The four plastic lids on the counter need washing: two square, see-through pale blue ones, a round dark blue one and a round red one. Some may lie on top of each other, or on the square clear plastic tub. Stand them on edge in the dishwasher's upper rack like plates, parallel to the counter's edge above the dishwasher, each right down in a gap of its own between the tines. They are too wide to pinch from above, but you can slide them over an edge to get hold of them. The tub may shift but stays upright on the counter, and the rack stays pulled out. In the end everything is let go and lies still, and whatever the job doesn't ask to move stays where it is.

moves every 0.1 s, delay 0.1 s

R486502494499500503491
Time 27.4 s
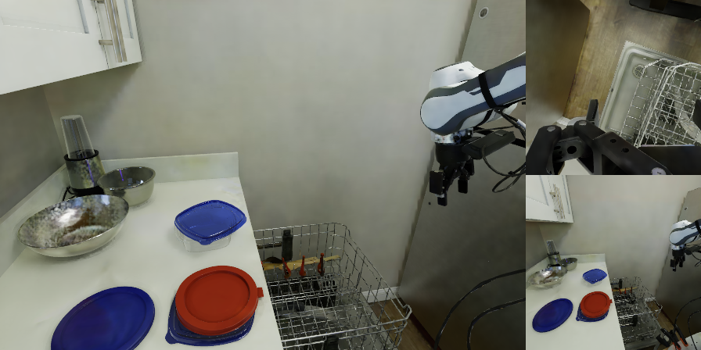C525 R631592417524597491414516451088e624491309

R472503489498500506491
R458504483497500509492
R464503483497500507500
R462502480497500508491
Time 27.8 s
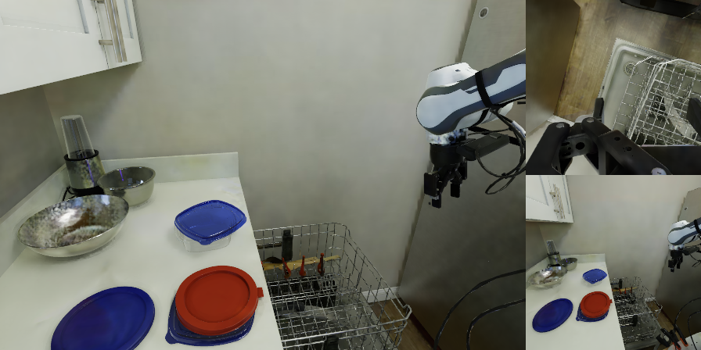C525 R623594416518598489414511450079e624491309

R460501478497500508491
R455501475496501510491
R464499478497501508500
R463500477497501508491
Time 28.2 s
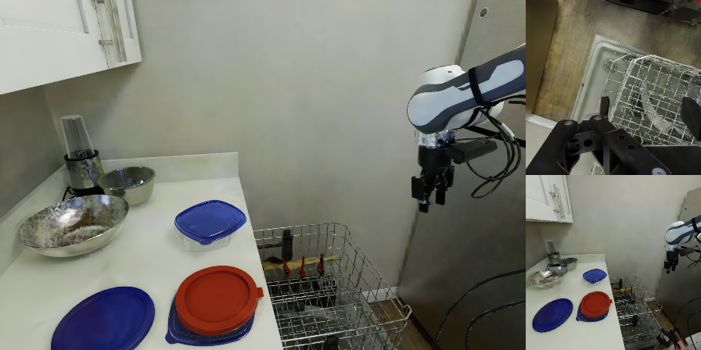C525 R612595411511598486414502449070e624491309

R461500476497501509491
R455501474497501510492
R465500478497501507500
R464500477497501507491
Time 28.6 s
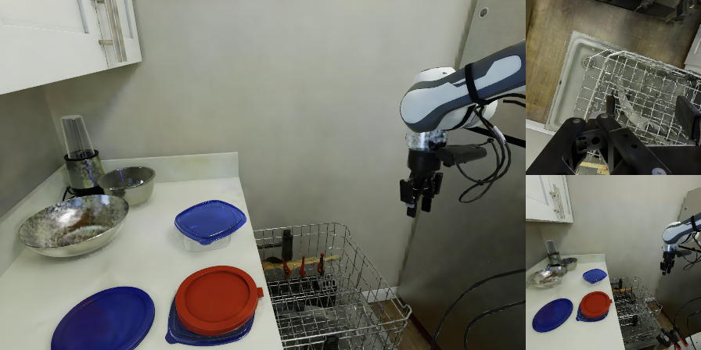C525 R601597407503599483414494449060e624491307

R462500476497501508491
R456500474497502510493
R465499478497502508500
R464499478498502508492
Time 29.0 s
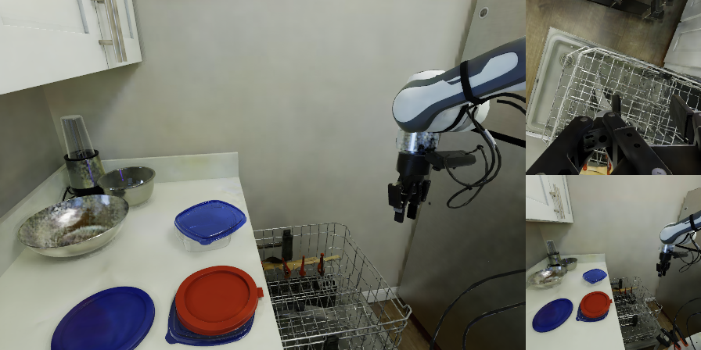C525 R590598402496598480415486449051e624491307

R461500478497501509492
R455501476497501510491
R465501481498501508500
R464501482499501508491
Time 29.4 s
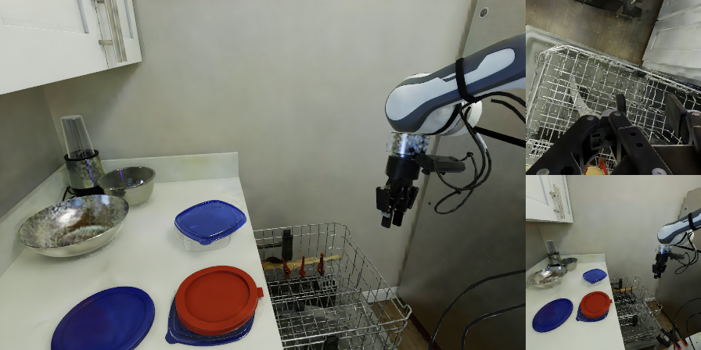C525 R579598396488596476417477450043e624491306

R462502482499502508491
R455502480498502510492
R464502484499502508500
R464502484499502508491
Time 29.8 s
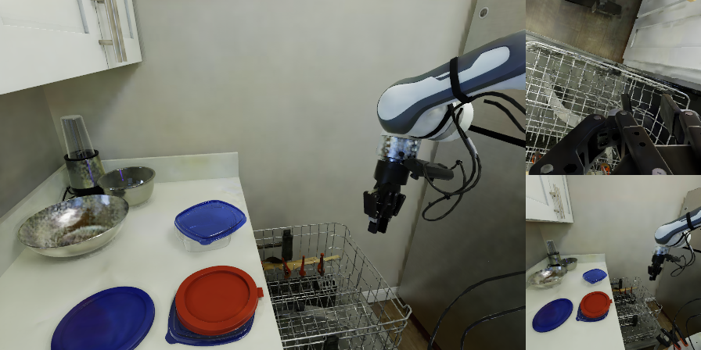C525 R568599391481594473419469451034e624491306

R462503484499502508491
R456504481498502510491
R464504485498501508500
R463505485498501508492
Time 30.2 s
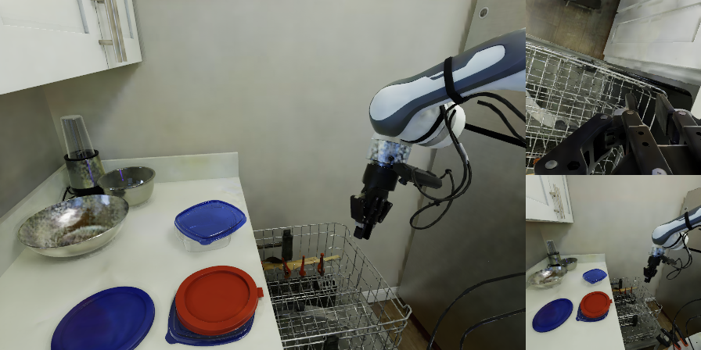C525 R557600386473592471421462452024e624491307

R461505485498501508492
R455506484498501510493
R464506487499500508500
R463506487499500508493
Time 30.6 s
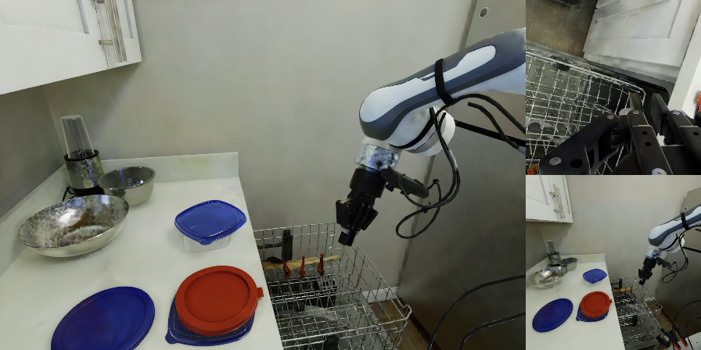C525 R546600382466589468424455454016e623491308

R461506487498500508493
R455506485498500509494
R464506489499500507500
R463506489499500507495
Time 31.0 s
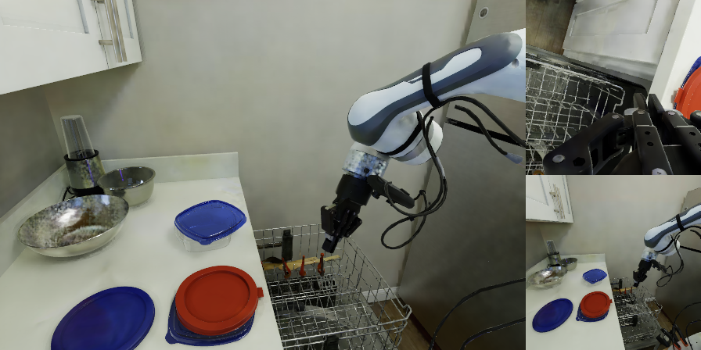C525 R536602377460585466427448455009e621491310

R460505490499500507495
R454505488498500508500
R462504492499500506500
R459504492499500506500
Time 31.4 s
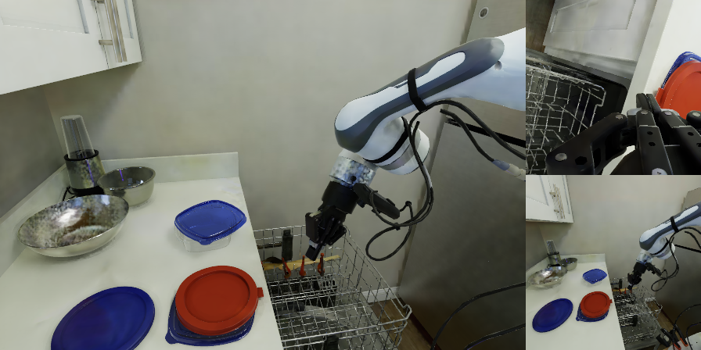C525 R525603373456582464430443456004e618491313

R456504493499500506500
R450504492499500507490
R460504494499500505496
R458505494499500505497
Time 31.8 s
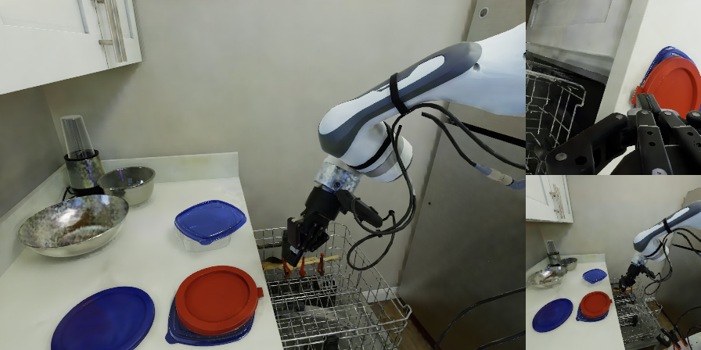C525 R514604369452579463433439457000e614492316

R456505495499501505500
R450505494499501506500
R459505495499500505500
R457505495499500505500
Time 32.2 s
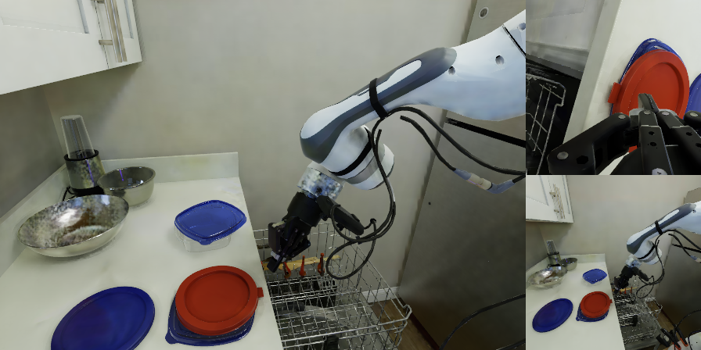C525 R503605366449577462436436458000e609493319

R455506495499500505500
R451505495499501505500
R458505495499501504500
R462505496500501504500
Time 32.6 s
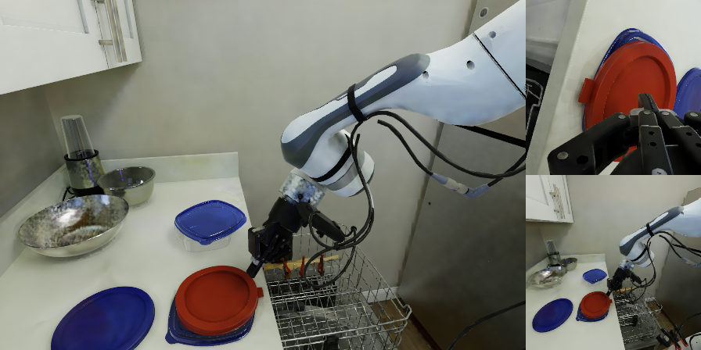C525 R492606363446574460438433458000e604495323

R466504498500501504500
R469503499500501504500
R472503499500501503500
R476503499500501503500
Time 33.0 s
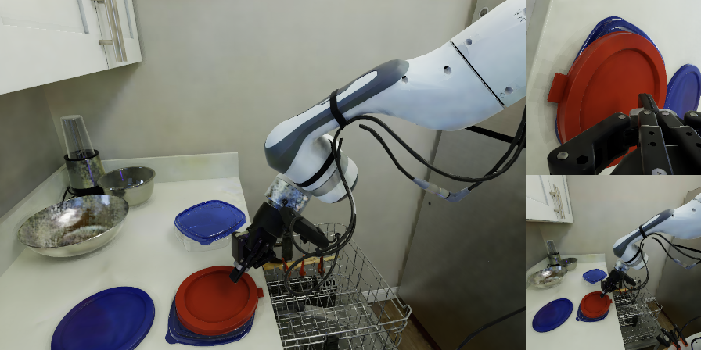C525 R485607362445573460440432459000e600496326

R479502499
R481502500
R482501500500501503500
R483501500
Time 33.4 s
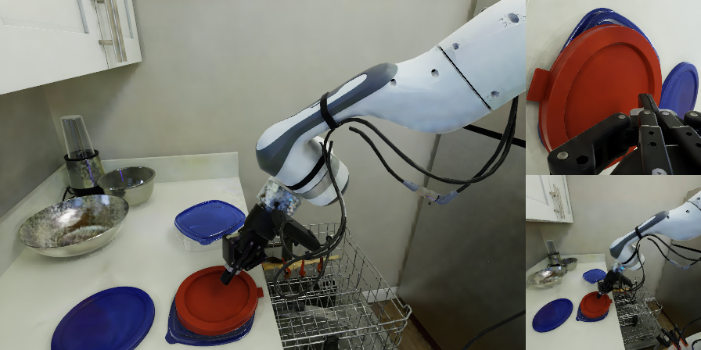C525 R481608361444572460440431459000e597497327

R483501500
R486501500
R489501500
R491501501
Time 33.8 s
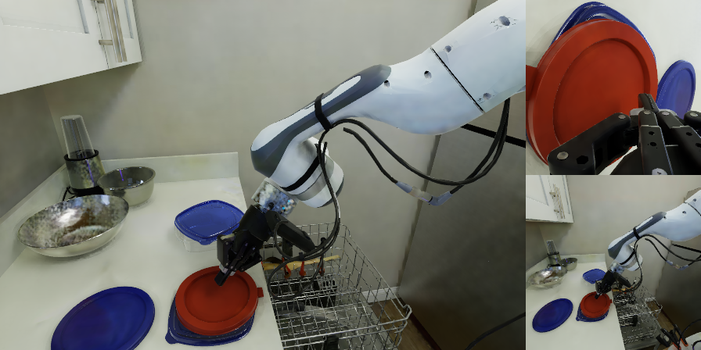C525 R478608360443572459441430459000e596498328

R493501501
R493500502
R494500501
R495500501
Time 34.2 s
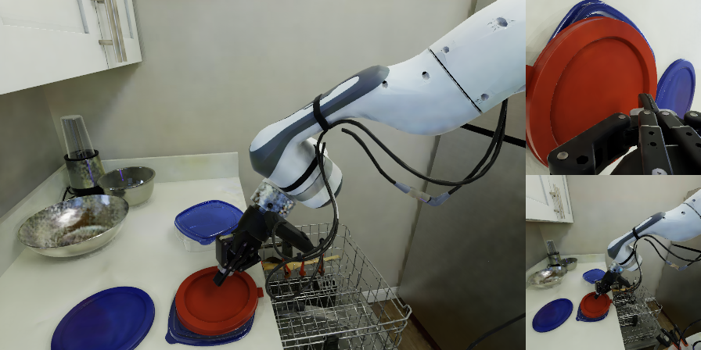C525 R477608361443571460441430460000e595498328

R496501500
R498501500
hold
hold
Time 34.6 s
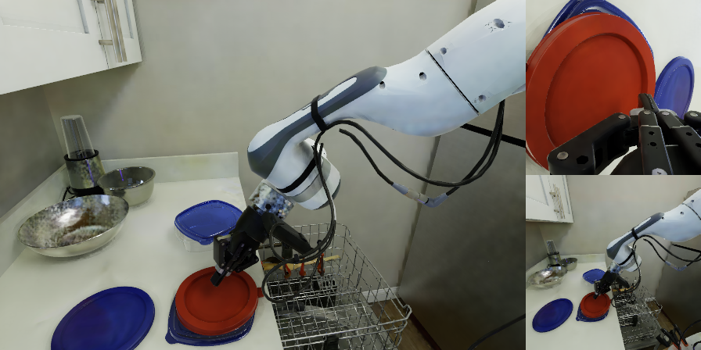C525 R476609361442571460442430460000e595499329

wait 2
R499502500
R498504499
R497507498
R496509498
R495510498
R495510498
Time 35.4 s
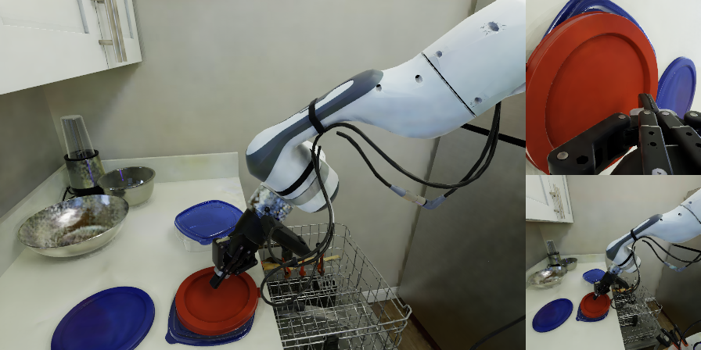C525 R476611360442571460442430460000e594499329

R494509498
R494509498
R494509498
R495509498
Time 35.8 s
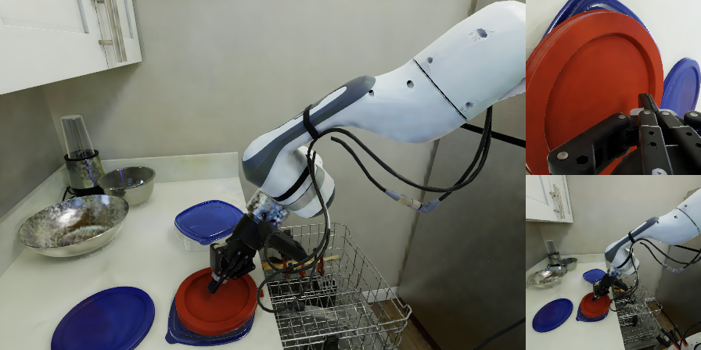C525 R474613360442571460442430460000e592500331

R495509498
R495509498
R495508498
R496509499
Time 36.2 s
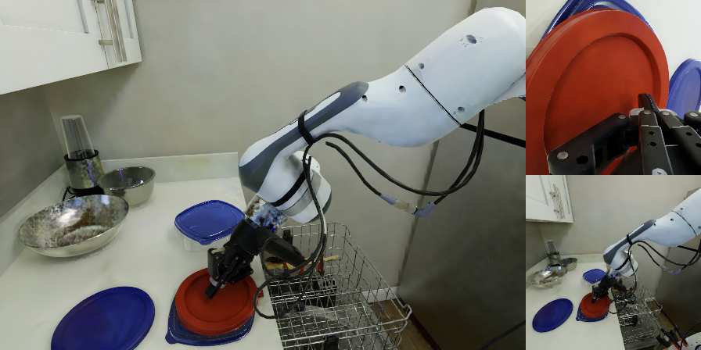C525 R473616359442571460441430460000e590501332

R497509499
R498510500
R498510500
R499510500
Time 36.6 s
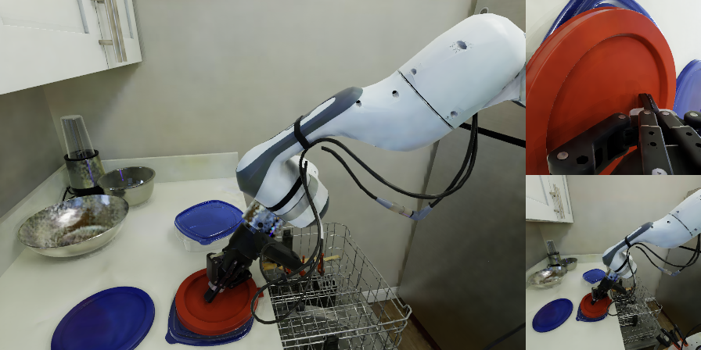C525 R473619359442571460441430460000e589502333

R499510500
R499510500
R499509500
R500512500
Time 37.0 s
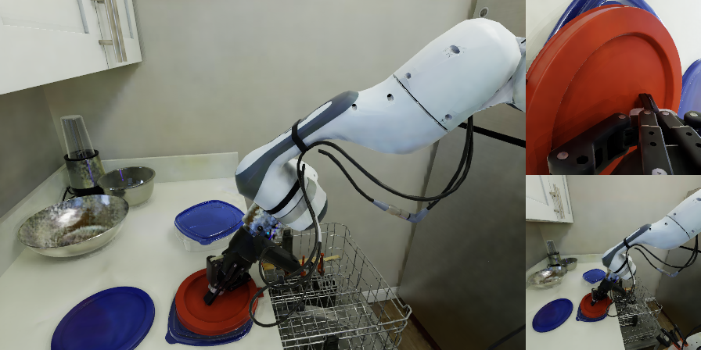C525 R472620359441571460442429460000e588503333

R501515500
R501518500
R500500500500500500500
hold
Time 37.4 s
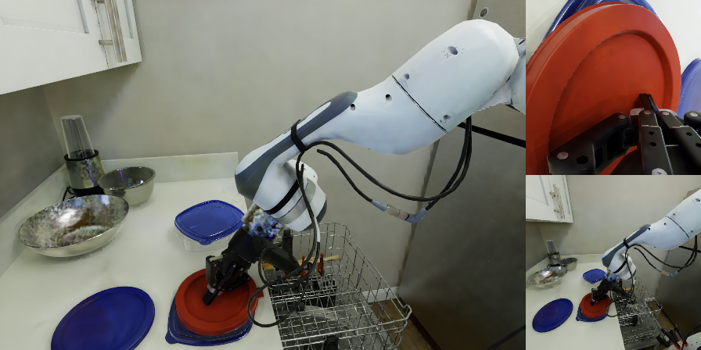C525 R472620359441570460443428460000e588503334

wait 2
R502504501
R503508502
R507508506
R511508511
R517508517
R523508522
R528508524
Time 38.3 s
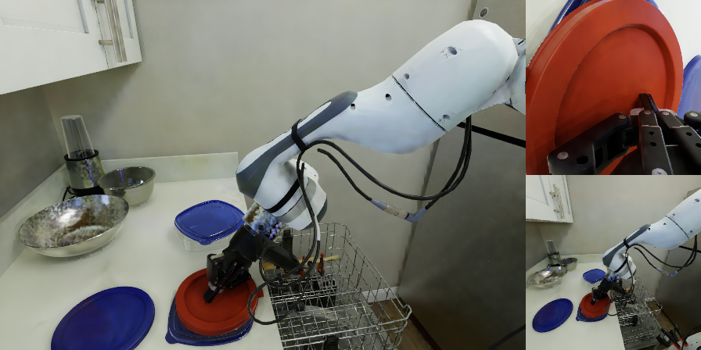C525 R473620362440570461443428460000e588503334

R531508523
R534508522
R536508521
R537508519499497498500
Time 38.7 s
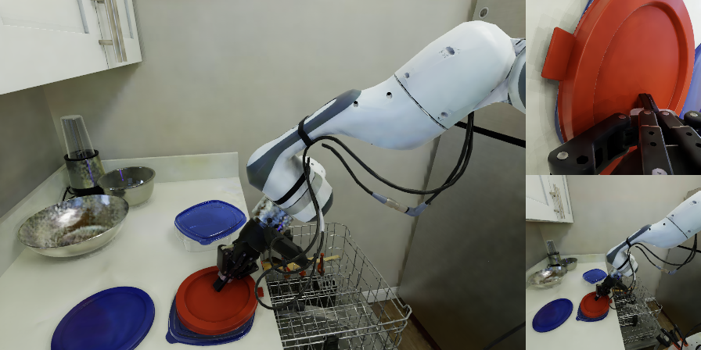C525 R477620370438569462443427461000e590503336

R539508519500497497500
R540508518500497497500
R540508518500497497500
R541509517500497497500
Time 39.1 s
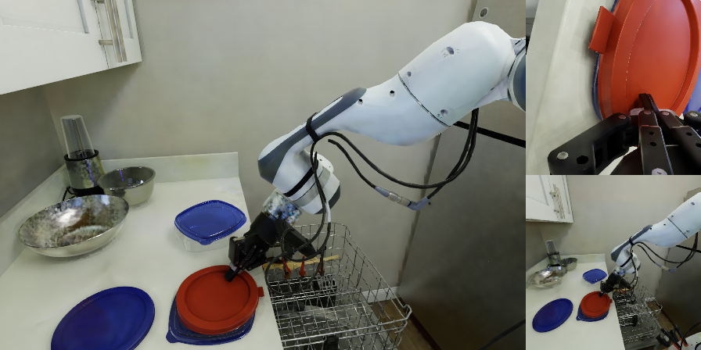C525 R483620377438568462444427462000e592503338

R541509516500497496500
R536492511500497496500
R531475505500497496500
R537470505497500501500
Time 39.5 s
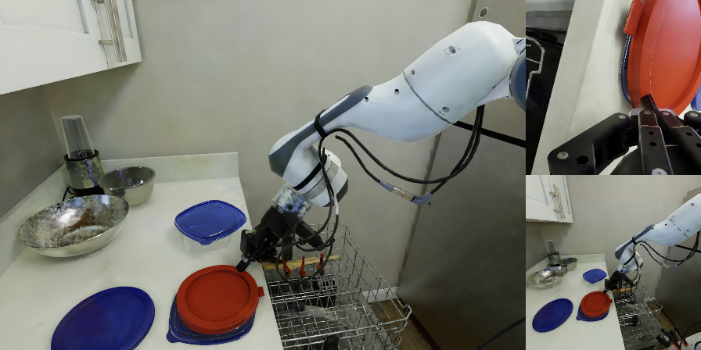C525 R489619383438569462444428460000e595502339

R544468506494504506500
R544475504493505506500
R549484506492508510514
R549491505491509512506
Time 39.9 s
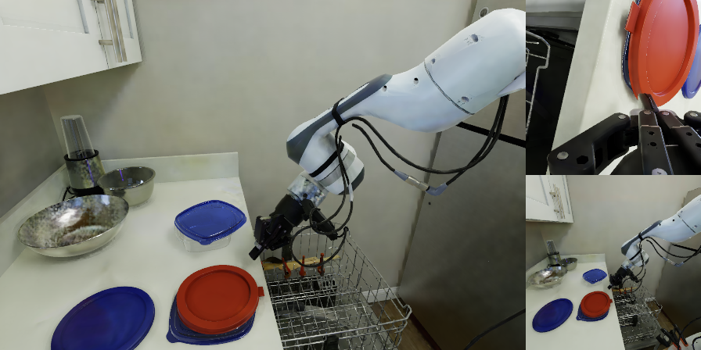C525 R498613388433564463446423467002e600500337

R545494504492509512500
R546498505490508516506
R544498505490508519511
R533497502492506516509
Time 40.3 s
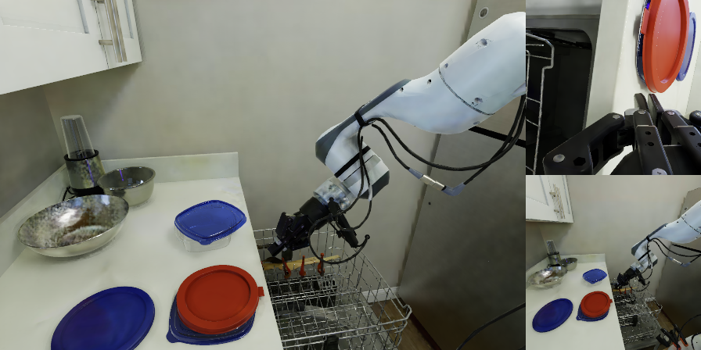C525 R510614391421551465454414478017e604499339

R526503502491503518520
R518508500491501520520
R511507499492500517518
R511511501492500518527
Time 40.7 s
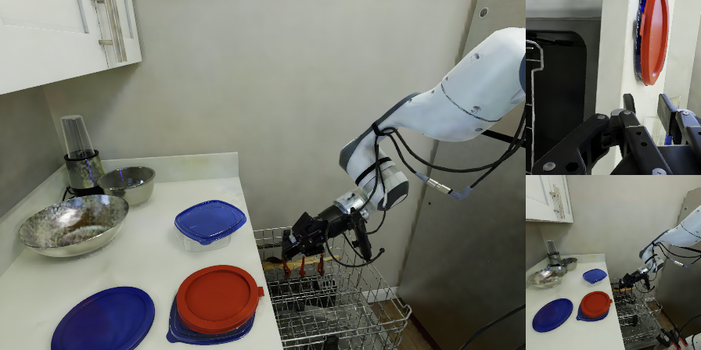C525 R517616392413535464468406487037e605502345

R509510503492500518519
R507507504493499518517
R502505504493500517500
R498503503494500515500
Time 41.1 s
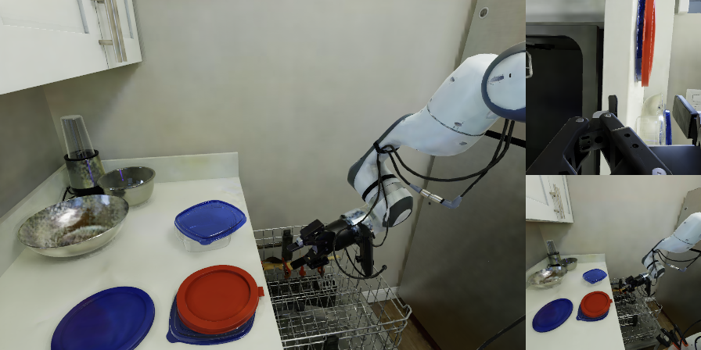C525 R519620392409519463482402493056e604508354

R494501501495500513500
R492499500495499512500
R492497499495499512500
R493496499496499511500
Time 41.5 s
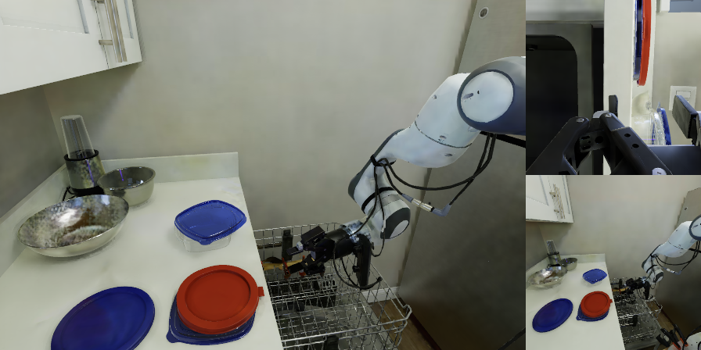C525 R517622392408508462492400497056e602513361

R496496500497500508500
R499494501497500506500
R501492502498500505500
R501490502498500504500
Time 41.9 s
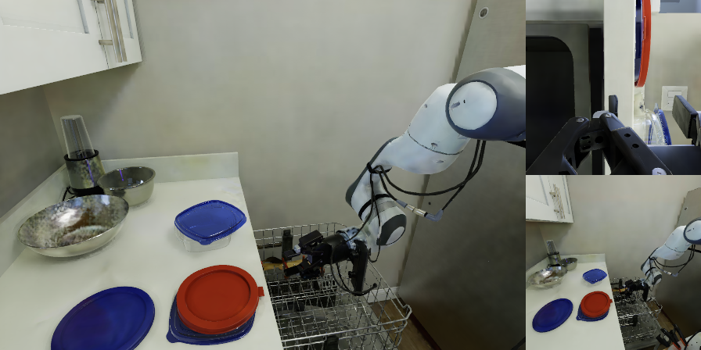C525 R516624391408503462497400499056e602516364

R501490502499500503500
R501491501498500503500
R502493500
R502495500
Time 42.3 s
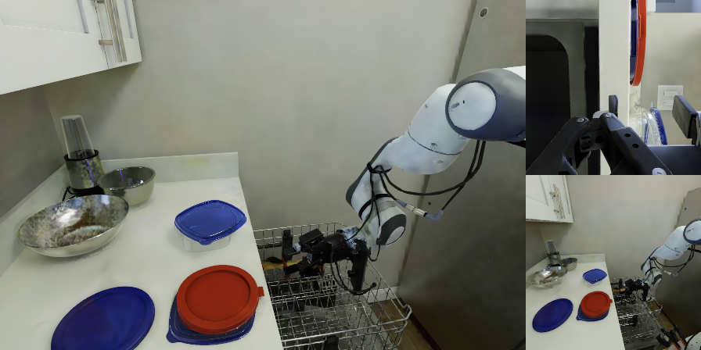C525 R516622392408501462499400499056e602517365

R501498500
hold
hold
hold
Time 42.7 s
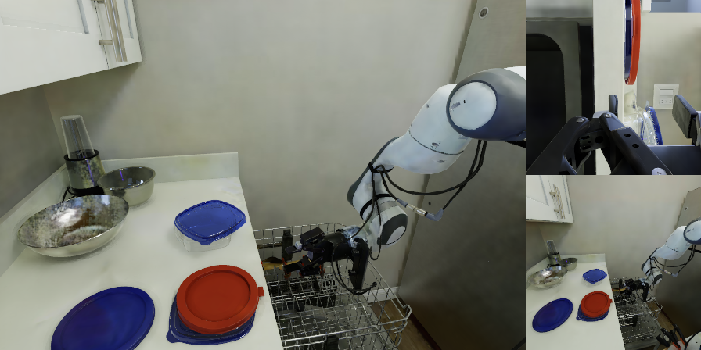C525 R516621392408500462500400500056e602517365

hold
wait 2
R496489496504498493485
R491479492508497486485
R486469488511496480476
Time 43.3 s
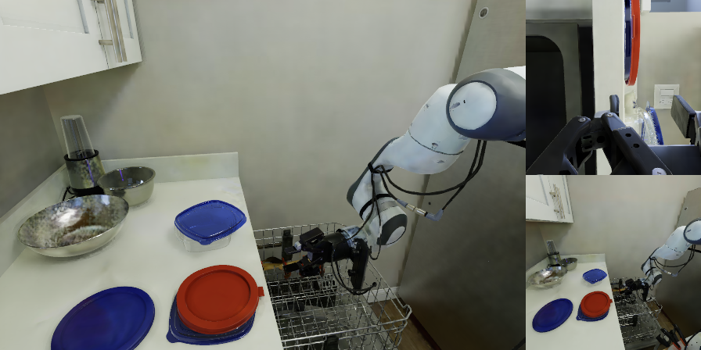C525 R515621392408502462498400500044e602514362

R484461482514495475486
R482461475516494473480
R482465471516495473488
R478476467516496474487
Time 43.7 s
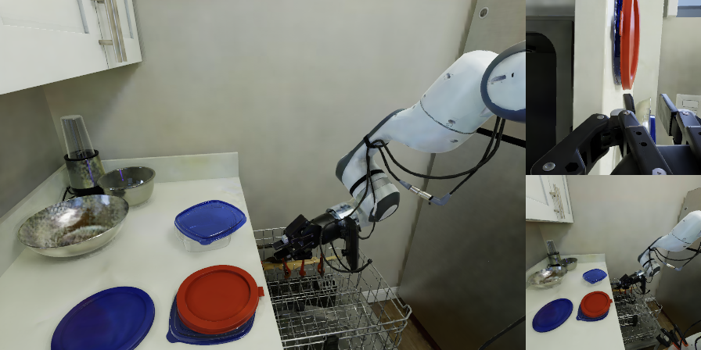C525 R507610389413526459477403488023e603504348

R476487465515496475493
R482495470512497481500
R480500472511497482500
R479503474511497482500
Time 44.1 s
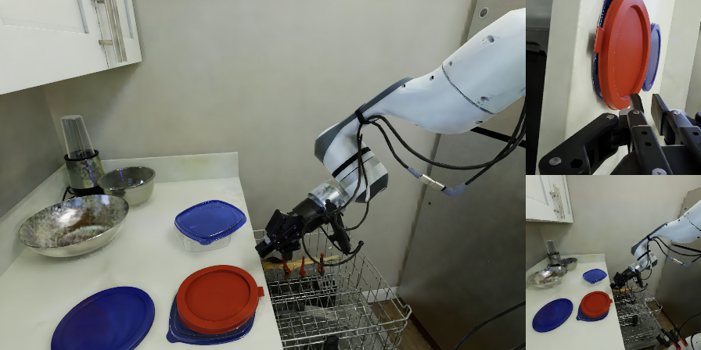C525 R498606380421547460460412476016e603498334

R480505478511497483500
R474502477512497483494
R469499477512497482494
R471498480511498484495
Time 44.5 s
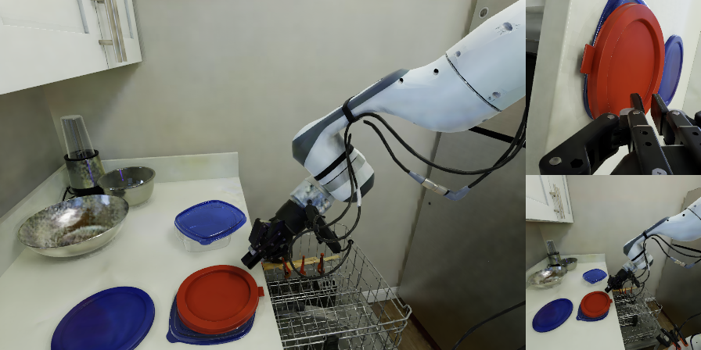C525 R490608372432562462446422468010e601497329

R468497480512497484500
R467497480512497484500
R469498484512498485500
R465499483512498485494
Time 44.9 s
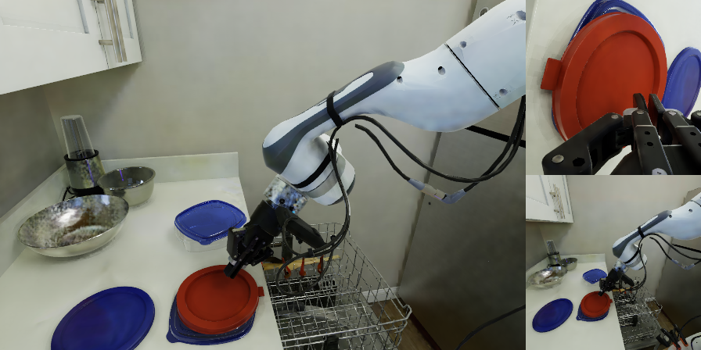C525 R481607364444576466436435460010e599497326

R462502482512497484494
R464503484510497486495
R460504483510498486500
R459506484510498486500
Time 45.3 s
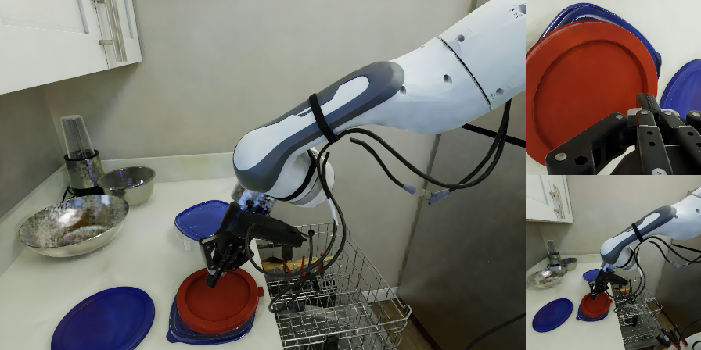C525 R473607356458586472428450453004e594498326

R460506485510498487500
R464509487509497489490
R470511491507497490497
R477512495506497492497
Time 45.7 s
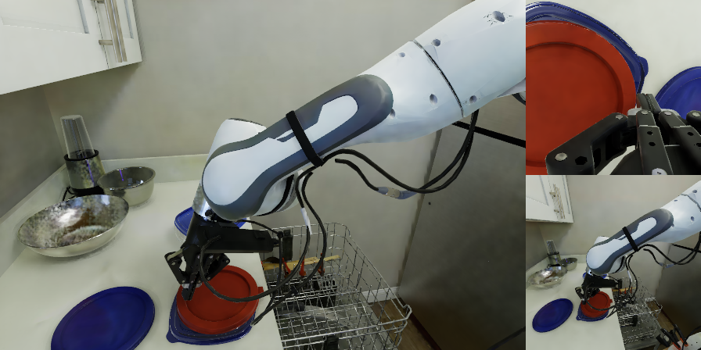C525 R463608350469593479423463448000e587502327

R481511498505498493500
R485509499504498494500
R488507500504498495500
R489505500504498495500
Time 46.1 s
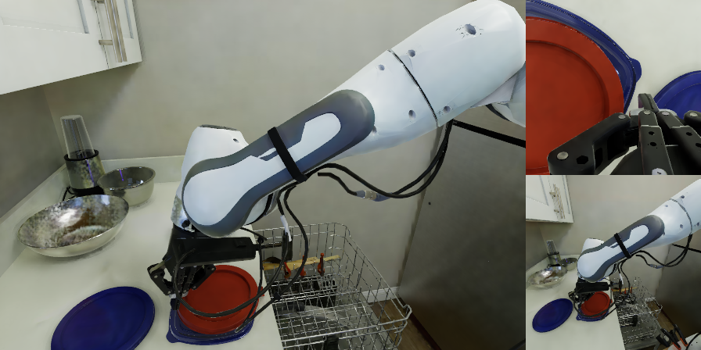C525 R458611348474595481422468447000e582505328

R490505500504498495500
R490505499504497495500
R491505499504497496500
R493504501503498497500
